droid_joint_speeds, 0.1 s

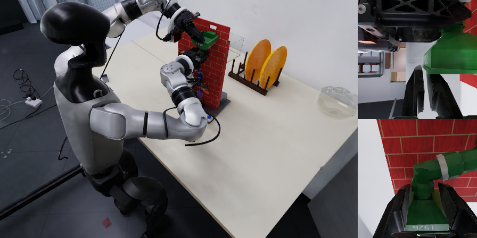R joints -77 -54 57 -23 -94 -7 61, 394 -40 281, 98 22 1, -22 97 4, 37. L joints -128 31 -92 60 93 -36 69, 371 -49 332, 18 -85 -50, 98 21 -1, 4. Camera -118 -534 683, 44 54 -72, 77 -64 0

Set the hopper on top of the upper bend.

[0.10, -0.17, -0.04, -0.43, 0.04, 0.02, 0.23, 0.56, 0.00, 0.00, 0.00, 0.00, 0.00, 0.00, 0.00, 1.00]
